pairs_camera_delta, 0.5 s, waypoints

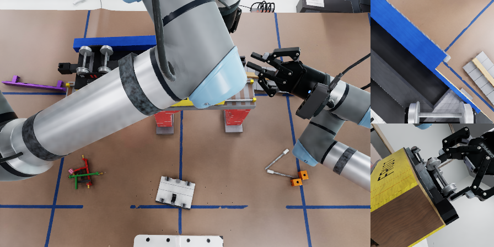R 171 -157 599, -89 -43 12, 25 -71 -66, 24. L 48 -148 538, -1 34 94, 72 -64 24, 77. Camera 806, 1 -35 -94

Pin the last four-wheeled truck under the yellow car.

R: position x=+0 y=+0 z=+0 grip=-1 | L: position x=+2 y=+3 z=+8 rotation rx=-1.0 ry=+0.5 rz=-0.2 grip=-40
